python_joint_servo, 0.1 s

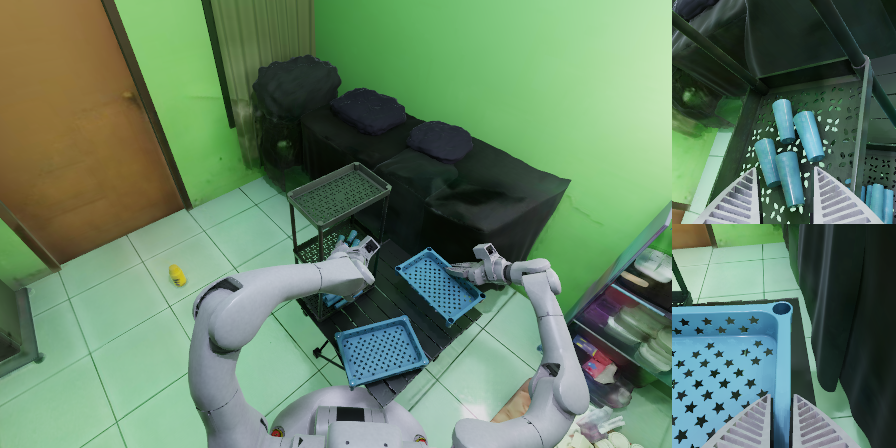R joints 10 -69 -40 -80 39 -52 59, 675 -354 156, 54 49 -68, 64 -77 -6, 13. L joints -108 12 135 -112 -149 31 41, 612 45 311, 79 6 -61, -40 -70 -59, 39. Camera -125 59 1187, 70 2 -72, 5 -100 2
right.servo_j([0.174, -1.199, -0.692, -1.391, 0.675, -0.911, 1.029])
right.gripper.move(0.013)
left.servo_j([-1.886, 0.211, 2.357, -1.950, -2.609, 0.538, 0.710])
left.gripper.move(0.039)

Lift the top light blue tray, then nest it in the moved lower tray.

right.gripper.move(0.000)
left.servo_j([-1.915, 0.222, 2.345, -1.994, -2.640, 0.523, 0.736])
left.gripper.move(0.041)
